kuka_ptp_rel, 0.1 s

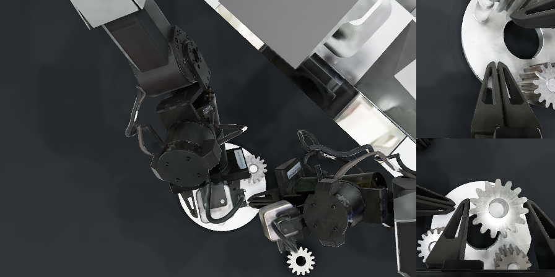R joints 59 112 -72 -10 -17 -16, 313 74 61, 38 56 -74, 83 -56 -1, 51. L joints -43 99 -9 -71 8 -4, 263 113 21, 54 -52 -66, -48 -84 26, 0. Camera 336 82 855, -11 -11 -99, -69 72 0

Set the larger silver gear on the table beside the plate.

R: PTP_REL {A1 -3.71, A2 -3.93, A3 5.57, A4 -1.86, A5 3.33, A6 -1.38}
R: GRIP(8.8)
L: PTP_REL {A1 -1.70, A2 -5.83, A3 -1.63, A4 8.03, A5 2.10, A6 -0.73}
